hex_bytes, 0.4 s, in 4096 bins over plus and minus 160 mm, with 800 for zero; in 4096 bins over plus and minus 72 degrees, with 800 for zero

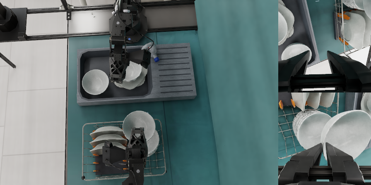R -2 1029 106, 1 91 41, 0 -41 91, 2. L -79 1010 365, -3 94 -34, -10 -34 -93, 33. Camera 1275, 0 96 29, 100 0 0

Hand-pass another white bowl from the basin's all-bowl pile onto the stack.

74F64387D7FA7E682CFFF4B8430A9C81F79B93973D
